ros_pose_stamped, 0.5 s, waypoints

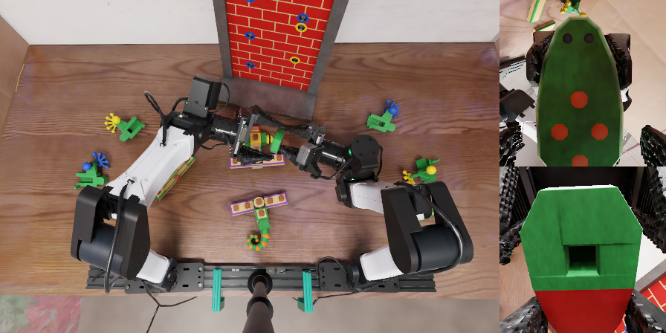R 316 -51 197, 37 93 2, 66 -27 70, 46. L 292 -27 230, -14 -96 -25, 64 -28 72, 75. Camera 0 21 873, 34 1 -94, 0 -100 -1
right_pose: {position: {x: 0.3160, y: -0.0507, z: 0.1974}, orientation: {x: -0.386, y: -0.585, z: -0.698, w: 0.147}}
right_gripper: {position: 0.0461}
left_pose: {position: {x: 0.2917, y: -0.0275, z: 0.2298}, orientation: {x: 0.756, y: 0.232, z: -0.262, w: 0.554}}
left_gripper: {position: 0.0748}

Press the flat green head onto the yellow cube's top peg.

right_pose: {position: {x: 0.3162, y: -0.0511, z: 0.1971}, orientation: {x: -0.387, y: -0.587, z: -0.697, w: 0.145}}
right_gripper: {position: 0.0349}
left_pose: {position: {x: 0.2941, y: -0.0288, z: 0.2276}, orientation: {x: 0.759, y: 0.244, z: -0.259, w: 0.546}}
left_gripper: {position: 0.0758}
